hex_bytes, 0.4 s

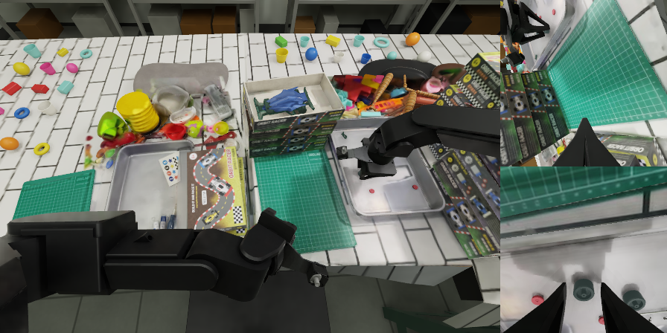R 315 559 296, -1 100 1, 7 -1 100, 35. L 71 468 121, 47 69 55, -31 71 -63, 0. Base. Camera 580, -1 87 49, 100 1 0

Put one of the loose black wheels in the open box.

7F97FE8338087FE800A4B800800800800800800FFF800800800
